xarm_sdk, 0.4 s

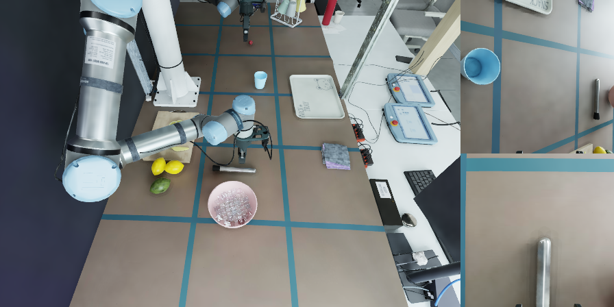R 397 -551 129, 0 -1 -100, -1 -100 1, 55. L 401 85 301, -1 -65 -76, 0 -76 65, 55. Camera 386 -1120 991, -4 56 -83, 100 5 -2
right.set_servo_cartesian([397.1, -550.7, 128.7, 179.7, 0.0, -0.4])
right.set_gripper_position(529)
left.set_servo_cartesian([401.3, 85.0, 300.6, 139.7, 0.2, -0.5])
left.set_gripper_position(529)

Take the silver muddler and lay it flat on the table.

finish()
